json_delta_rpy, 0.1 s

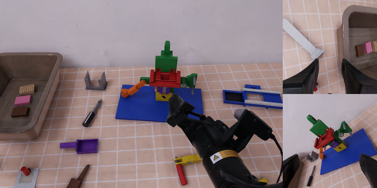R 325 -81 151, 95 19 -25, -3 -73 -68, 100. L 281 397 124, 39 29 -88, 92 -10 37, 38. Camera 14 18 543, 68 2 -73, -1 -100 -3

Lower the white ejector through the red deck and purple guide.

{"right": {"grip": 1.00}, "left": {"position": {"x": -5.3, "y": 3.7, "z": -6.5}, "rotation": {"roll": -2.4, "pitch": 2.8, "yaw": 6.1}, "grip": 0.37}}
